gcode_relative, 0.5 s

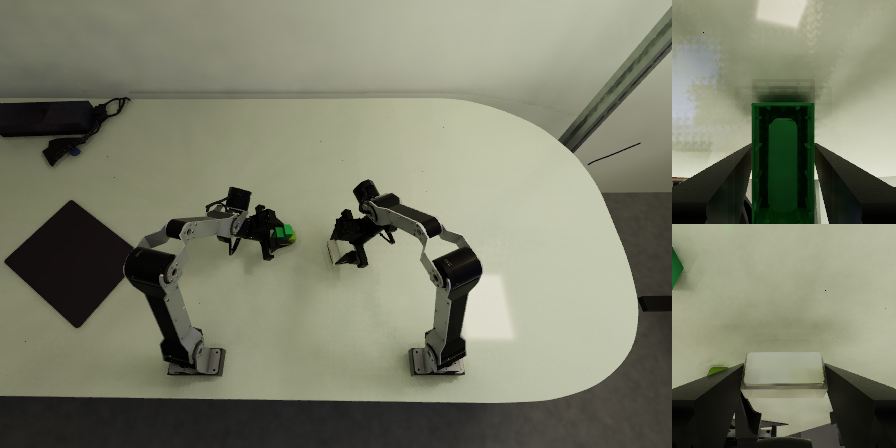R 280 -46 55, -16 60 -79, -97 -25 0, 63. L 340 94 27, 17 -70 -70, 97 24 0, 44. Camera -105 -32 943, 47 -2 -88, 0 -100 2

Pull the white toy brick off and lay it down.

T1 G91 G1 X-1.8 Y-7.1 Z-25.3 A-2.5 B-0.9 C-0.1 S81.6
T2 G91 G1 X-4.9 Y13.9 Z4.5 A-5.7 B-1.5 C2.1 S47.4
